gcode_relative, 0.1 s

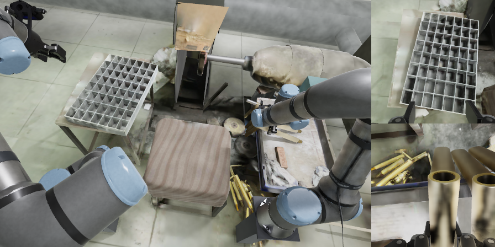R 459 -466 60, -1 -6 -100, 99 -15 0, 28. L 379 456 534, 49 -2 -87, -1 -100 1, 64. Camera -198 -26 1033, 57 2 -82, 6 -100 3

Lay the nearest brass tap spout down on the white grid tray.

T1 G91 G1 X0.5 Y1.8 Z8.5 A0.0 B0.0 C0.0 S0.0
T2 G91 G1 X3.4 Y-13.6 Z-9.8 A-0.7 B-0.3 C-2.1 S50.4
